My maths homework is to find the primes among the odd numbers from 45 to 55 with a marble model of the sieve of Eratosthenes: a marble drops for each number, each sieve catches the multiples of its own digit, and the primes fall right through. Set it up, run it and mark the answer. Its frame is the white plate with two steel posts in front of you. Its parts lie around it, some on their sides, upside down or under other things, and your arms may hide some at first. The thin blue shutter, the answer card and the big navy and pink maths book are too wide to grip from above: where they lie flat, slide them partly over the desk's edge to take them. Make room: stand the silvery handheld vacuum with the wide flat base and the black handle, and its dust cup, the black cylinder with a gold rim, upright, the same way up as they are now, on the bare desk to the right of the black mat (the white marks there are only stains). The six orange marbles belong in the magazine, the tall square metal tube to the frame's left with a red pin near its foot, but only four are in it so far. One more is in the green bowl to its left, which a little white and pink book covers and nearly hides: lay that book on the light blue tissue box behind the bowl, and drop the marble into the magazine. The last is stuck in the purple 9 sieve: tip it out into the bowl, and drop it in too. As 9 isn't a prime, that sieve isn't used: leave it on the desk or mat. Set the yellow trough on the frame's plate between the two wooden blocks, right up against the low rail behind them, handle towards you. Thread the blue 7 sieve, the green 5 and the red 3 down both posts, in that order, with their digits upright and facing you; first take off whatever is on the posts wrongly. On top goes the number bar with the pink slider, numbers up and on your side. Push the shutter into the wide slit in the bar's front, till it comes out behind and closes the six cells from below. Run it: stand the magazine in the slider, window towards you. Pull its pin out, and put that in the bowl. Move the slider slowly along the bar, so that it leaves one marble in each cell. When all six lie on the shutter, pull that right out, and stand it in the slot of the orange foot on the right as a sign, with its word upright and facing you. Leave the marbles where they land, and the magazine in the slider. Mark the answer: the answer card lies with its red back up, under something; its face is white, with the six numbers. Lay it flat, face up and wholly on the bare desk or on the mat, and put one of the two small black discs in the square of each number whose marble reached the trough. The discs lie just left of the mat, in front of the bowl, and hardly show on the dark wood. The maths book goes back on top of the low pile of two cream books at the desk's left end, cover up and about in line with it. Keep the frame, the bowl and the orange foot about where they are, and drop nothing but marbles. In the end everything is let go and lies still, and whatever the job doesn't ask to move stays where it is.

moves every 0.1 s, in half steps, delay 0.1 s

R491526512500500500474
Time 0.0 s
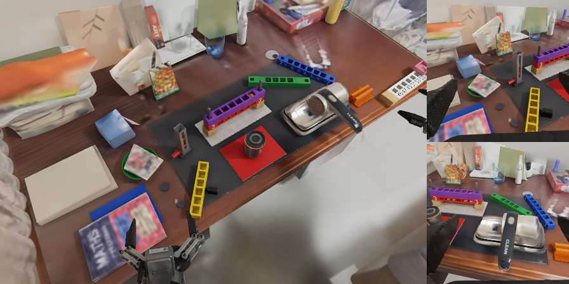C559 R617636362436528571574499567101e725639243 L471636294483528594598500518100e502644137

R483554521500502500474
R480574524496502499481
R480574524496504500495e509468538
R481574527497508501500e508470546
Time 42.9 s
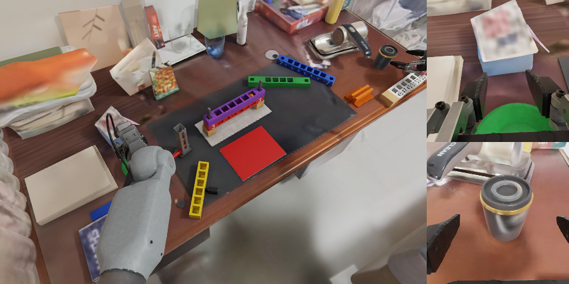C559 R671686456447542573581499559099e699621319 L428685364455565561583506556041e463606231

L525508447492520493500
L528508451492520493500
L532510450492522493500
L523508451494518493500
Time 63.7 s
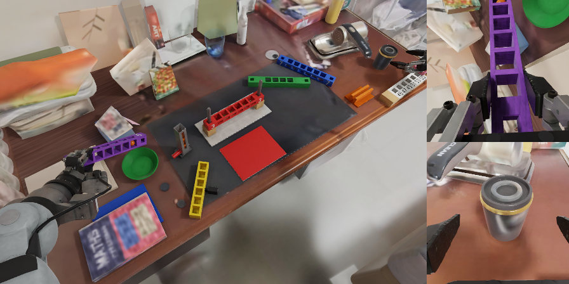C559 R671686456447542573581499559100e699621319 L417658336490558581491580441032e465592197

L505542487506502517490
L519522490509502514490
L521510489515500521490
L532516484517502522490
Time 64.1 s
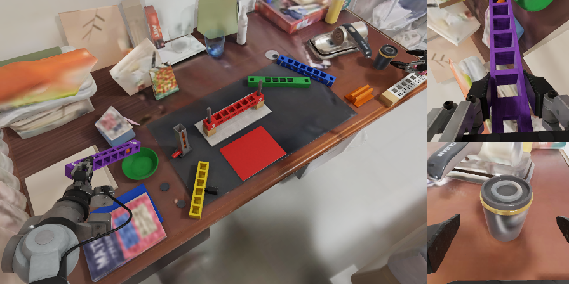C559 R671686456447542573581499559100e699621319 L416664333480549585477581447032e464599190

L539510489518504524490
L532508489517502522490
L530510490515502517490
L524506492512502513490
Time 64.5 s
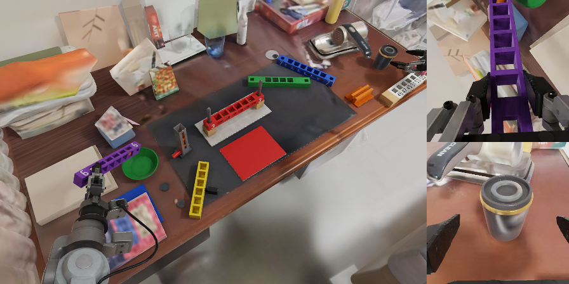C559 R671686456447542573581499559100e699621319 L420665330473535590462582457032e464608181

L519506496506502507490
L517506496506502507490
L515502495510502513490
L519512490510500513490
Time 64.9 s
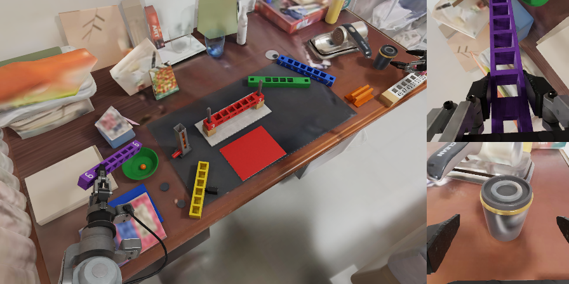C559 R671686456447542573581499559100e699621319 L422665330471526592455581463032e465611178

L518512492506500511490
L516508498504502506490
L509502499
L506504500
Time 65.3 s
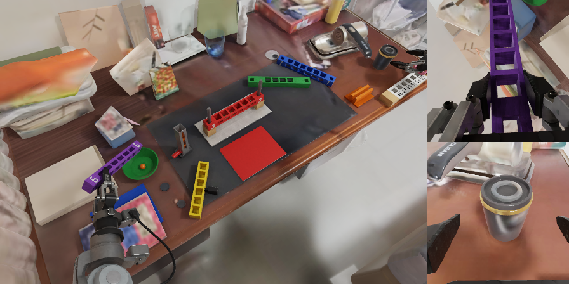C559 R671686456447542573581499559100e699621319 L424666328469520593450580466032e465613176

L504502500
L504500501
L504500501
L504500501
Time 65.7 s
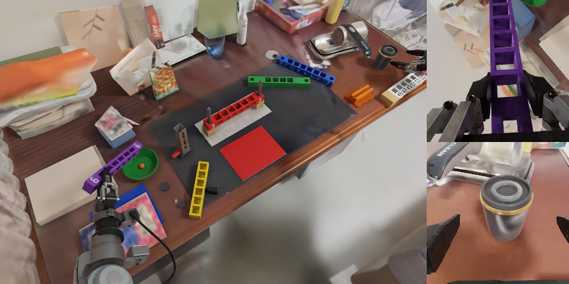C559 R671686456447542573581499559100e699621319 L424667328469520593450580466032e465613176

L504500501
L504500501
hold
hold
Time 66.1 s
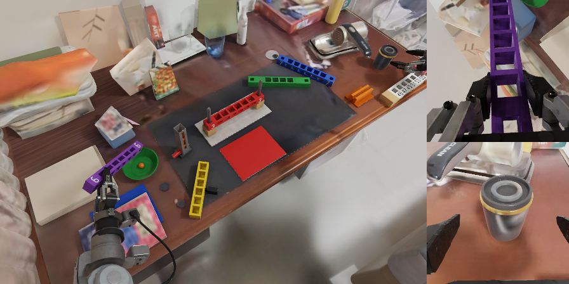C559 R671686456447542573581499559100e699621319 L424667328469520593450580466032e465614176

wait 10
L502474501499500497490
L503450503
L513448528495510490490
L526470549490518481490
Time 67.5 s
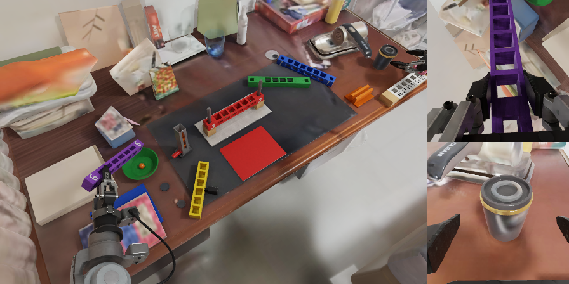C559 R671686456447542573581499559100e699621319 L426663329472523593453581465032e465614176

L522482558486516482490
L524496561484514481490
L514498542490510487490
L513502544491510490490
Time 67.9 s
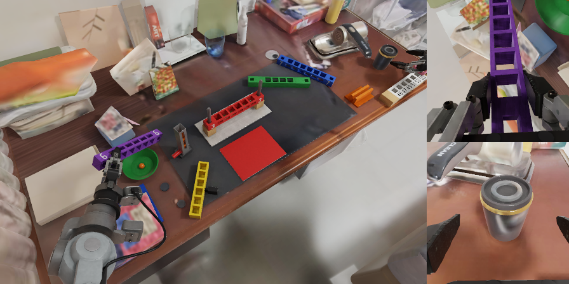C559 R671686456447542573581499559100e699621319 L433660341487535593460584463032e464601189

L522510554489510485490
L522502554490510487490
L505500526497488458490
L492502503500466427490
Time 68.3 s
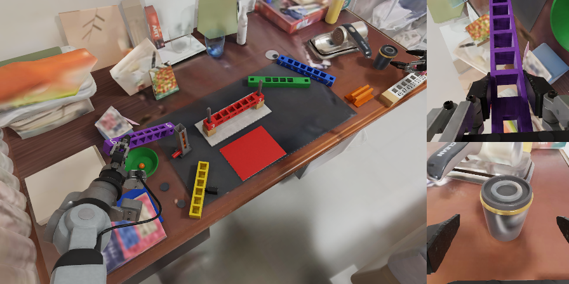C559 R671686456447542573581499559100e699621319 L438661350497541591471587460032e463595200

L494502498502462417490
L496500499502462417490
L496498499502460417490
L496498499503460415490
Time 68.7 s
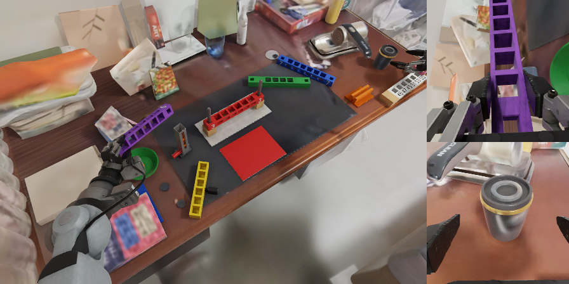C559 R671686456447542573581499559100e699621319 L437661350497542591537585462032e462599199

L502500501503462415490
L502500501503462415490
L518506524495484447490
L532514549490506475490
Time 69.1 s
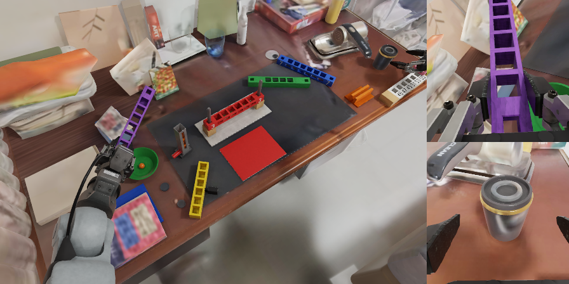C559 R671686456447542573581499559100e699621319 L438662351498543590586547480032e461602199

L532514566489512485490e497490585
L514510542491508490490
L511516539491506490490
L517524550488508487490
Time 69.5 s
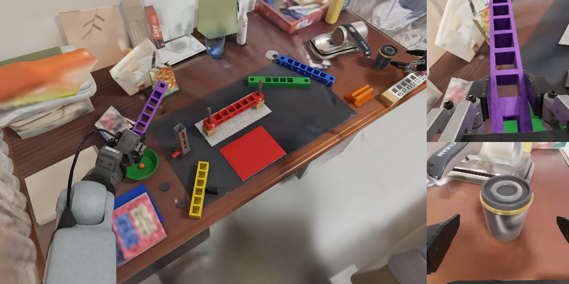C559 R671686456447542573581499559100e699621319 L444665360509550586589534471032e461600212

L528530560486510486490
L512518541492506493490
L508526535492506493490
L514538542488508487490
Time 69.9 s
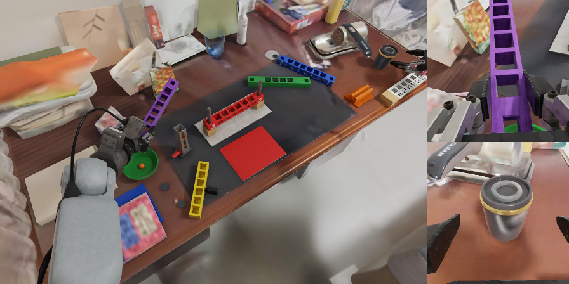C559 R671686456447542573581499559100e699621319 L450670370519555581590524463032e463601227

L523548552486508486490
L508530535490504492490
L504536527490504492490
L507546533489506489490
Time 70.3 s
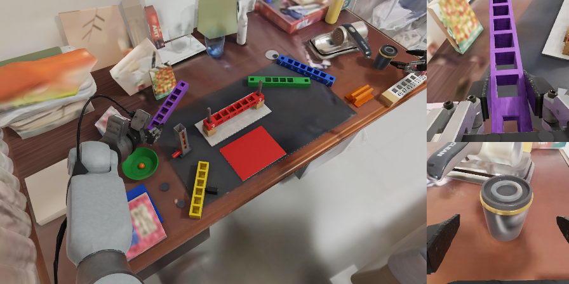C559 R671686456447542573581499559100e699621319 L455678377528560575589512456032e466606242

L512562537487508489490
L501542526492504493490
L490538515495500496490
L493536508
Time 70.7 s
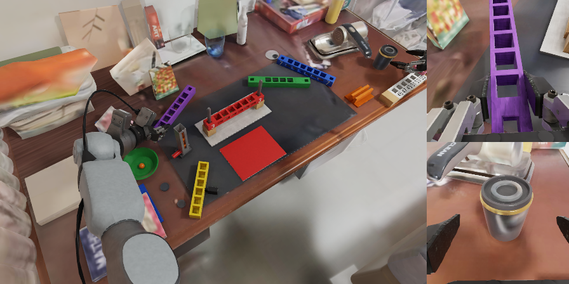C559 R671686456447542573581499559100e699621319 L458688383536563568587503451032e472615255

L498542506497502497490
L499532504
L493522506
L495510502
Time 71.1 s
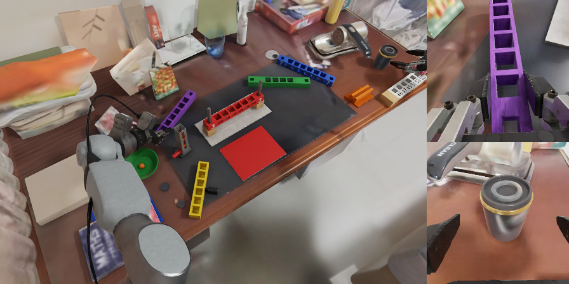C559 R671686456447542573581499559100e699621319 L458696384538564567587500450032e475622260

L499508502
L499508502
L499512502
L499512502
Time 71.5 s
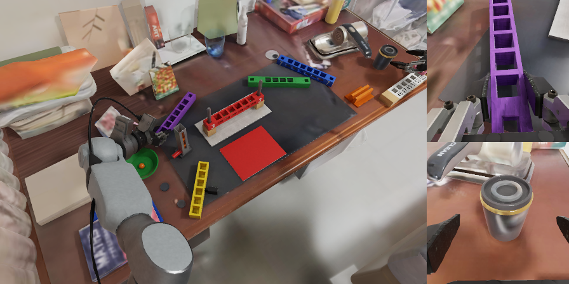C559 R671686456447542573581499559100e699621319 L458698384538564567587500451032e475624261

L498512499
L498510499
L498504499500500500525
L499502502500500500525
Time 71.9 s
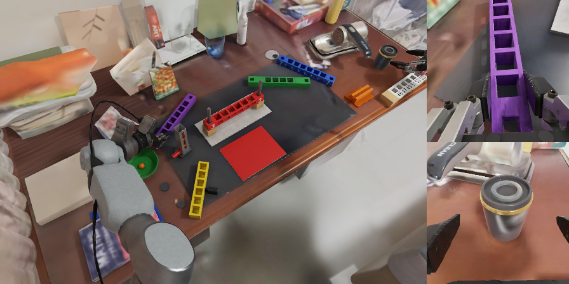C559 R671686456447542573581499559100e699621319 L457701384538564567587500451032e476626261

L500502500500500500523
L498502499500500500508
hold
hold
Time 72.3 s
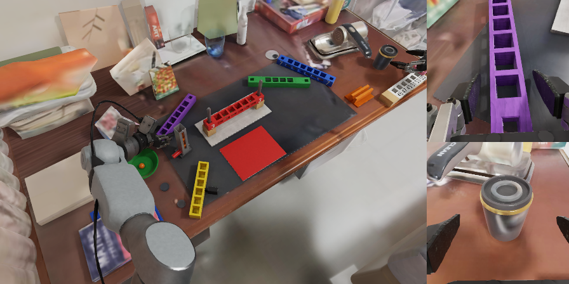C559 R671686456447542573581499559100e699621319 L458701384538564567587500451055e476626261

hold
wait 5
L486476475
L472452451
L464442439496488500484
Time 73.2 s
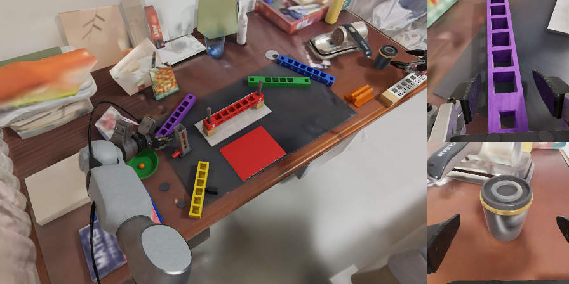C559 R671686456447542573581499559100e699621319 L456699381538564567587500450055e474623258

L475452443491480501484
L497466441487476499489
L498474439487470501500
L499482431489468500500
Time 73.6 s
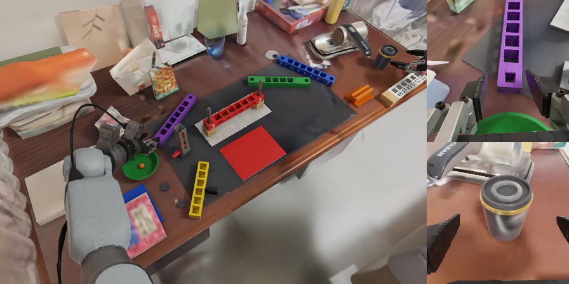C559 R671686456447542573581499559100e699621319 L448690370525569568594499467041e466609241

L500486429489470500500
L505494455494484500500
L504494457496482500500
L489500444494472500500
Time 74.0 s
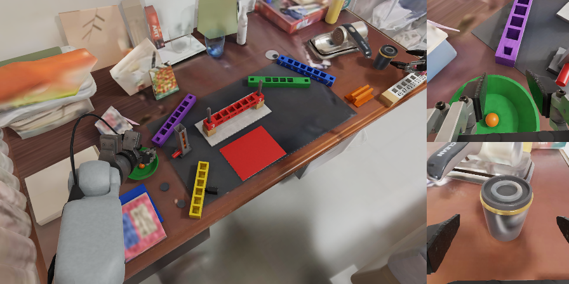C559 R671686456447542573581499559100e699621319 L446688359511573567599498486041e462602225

L497498454496480499500
L501500464497484501500
L496502462497482501500
L497502463496482500500
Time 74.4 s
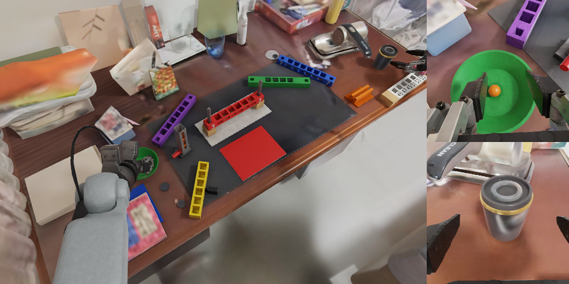C559 R671686456447542573581499559100e699621319 L443688350500575566600498502041e461601215

L500504472497486501500e504484480
L502502479500488500500e505480487
L498506478497488501500
L499504480497490501500
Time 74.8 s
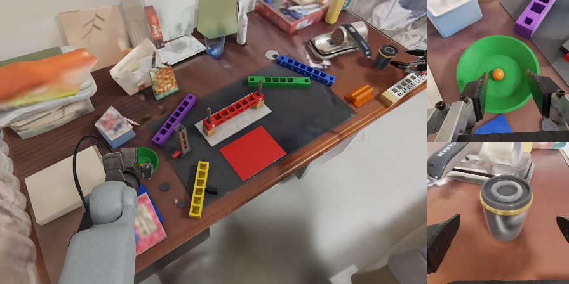C559 R671686456447542573581499559100e699621319 L442688345492576565599499513041e461599211

L500504483497490501500
L498506482498490499500
L500506483500490500500
L497504486499492502500e503484497
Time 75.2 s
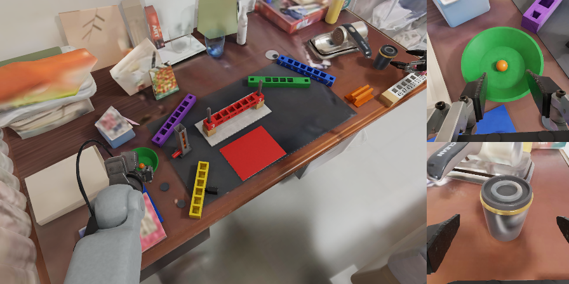C559 R671686456447542573581499559100e699621319 L441689342487576563598500521041e461599209

L503502493e505482504
hold
hold
hold
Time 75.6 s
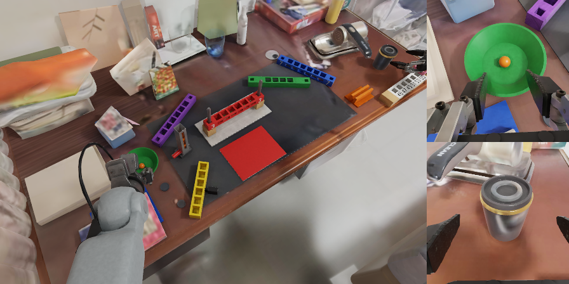C559 R671686456447542573581499559100e699621319 L441689340485576563597500523041e462597209

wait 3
L496518516
L494532528
L492538527
L491532522
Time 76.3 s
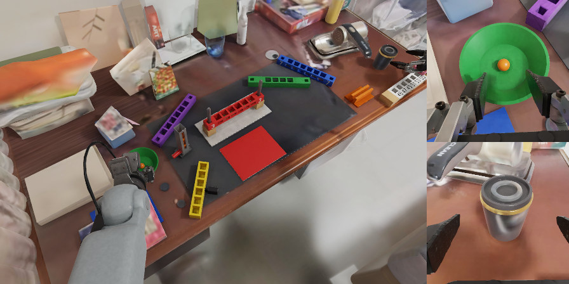C559 R671686456447542573581499559100e699621319 L441693344485577563597500523041e462597213

L494520515
L496514511
L495512513
L495514513
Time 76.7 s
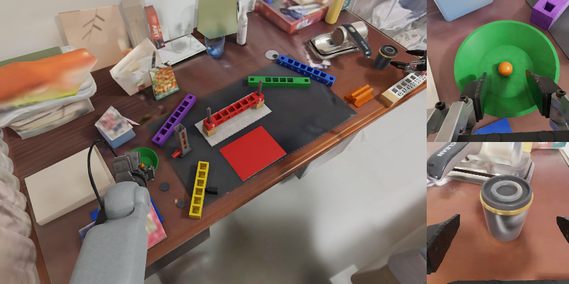C559 R671686456447542573581499559100e699621319 L440697347485577562597500523041e462599218

L496512509
L496512509
L498510512
L496512511
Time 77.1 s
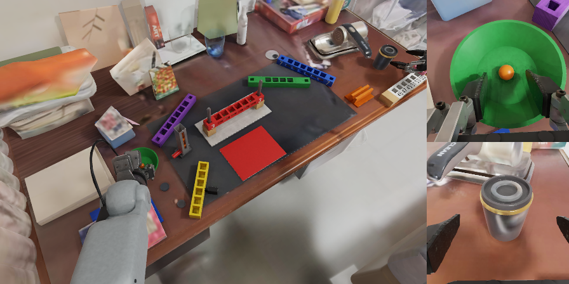C559 R671686456447542573581499559100e699621319 L439700349485577562597500523041e462599221

L497506507501500498494
L499502502501500498494
L500500500500500500488
L498500499500500500488
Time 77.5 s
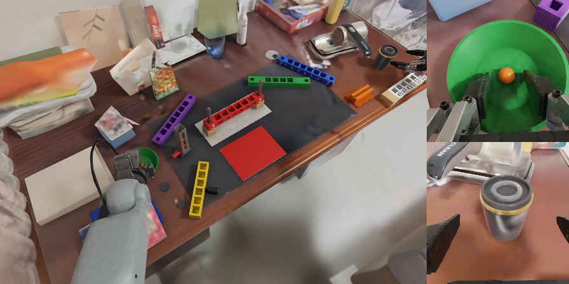C559 R671686456447542573581499559100e699621319 L439701350485577563597500523035e462600222

L500500500500500500488
L500500500500500500488
L500500500500500500488
L500500500500500500488
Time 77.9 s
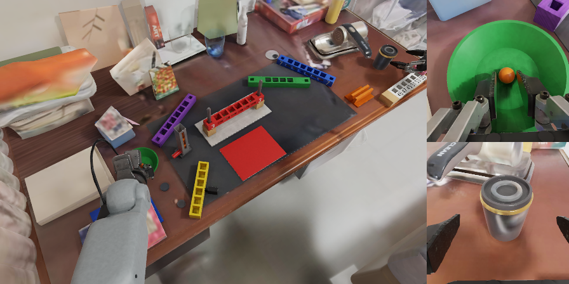C559 R671686456447542573581499559100e699621319 L439701350485577563597500523020e462600222

L500500500500500500490
L500500500500500500491
L500500500500500500494
L498500499500500500494
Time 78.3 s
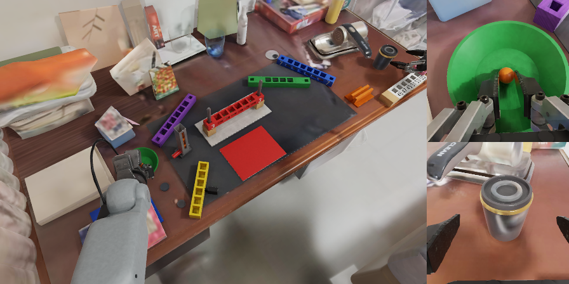C559 R671686456447542573581499559100e699621319 L439701350485577563597500523016e462600222

L498500499500500500504
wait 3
L500464500
L502426501
L511392511
